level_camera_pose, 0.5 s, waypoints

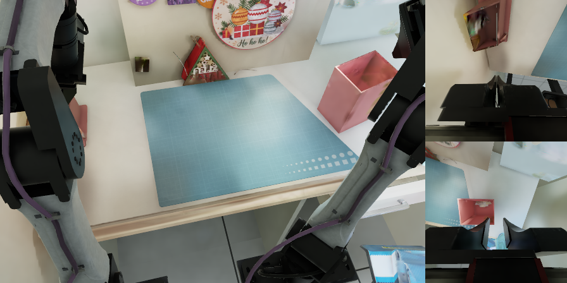R 386 507 541, -27 76 60, 88 -6 47, 33. L -265 533 409, -26 97 1, 96 26 14, 2. Camera 706, 1 85 53, 100 -2 0
R597627385473576560588494547033 L434633352474597501596526514002

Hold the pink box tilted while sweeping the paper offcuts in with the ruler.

R590619380472581552587498549034 L435633350476597501596523513000
